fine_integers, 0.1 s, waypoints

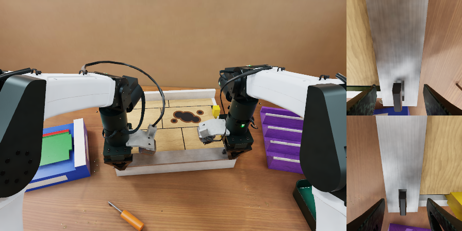R 404 -152 65, 2 1 -100, 99 14 2, 56. L 357 147 57, 1 2 -100, -99 -14 -1, 56. Camera -19 8 590, 72 0 -69, 3 -100 3
40433,-15245,6504,20509,23608,297,5566,35740,14657,5717,-23619,20448,59,5590

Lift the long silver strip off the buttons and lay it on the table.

40246,-15047,5813,20370,23738,196,5590,36007,14842,5775,-23611,20329,-216,5577
